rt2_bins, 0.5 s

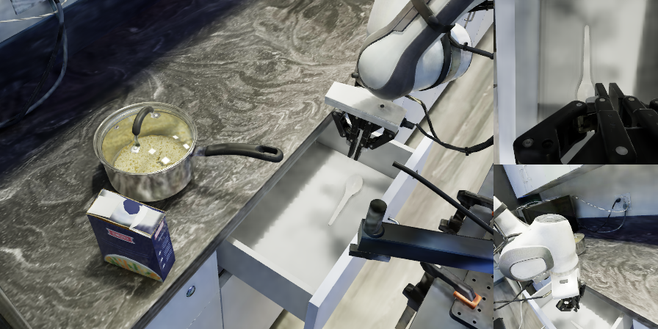R 430 -49 -24, 1 15 -99, 100 5 2, 9. Camera 226 634 699, 38 -55 -75, -83 -56 0

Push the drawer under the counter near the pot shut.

0 81 130 134 151 123 152 239
